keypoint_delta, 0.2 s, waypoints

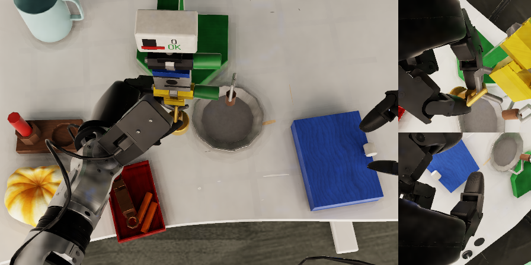R 217 592 201, -71 70 -6, -8 0 100, 38, tips 2 58 132, 0 107 127, -44 44 62. L -35 676 275, 76 65 10, 8 7 -99, 14, tips 18 -71 128, 17 -89 130, -33 -36 59. Camera 777, 0 94 35, 100 0 0

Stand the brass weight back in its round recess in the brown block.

R501500501500500493499500505t500501500i500499500m500500500 L492497500523464510525468482
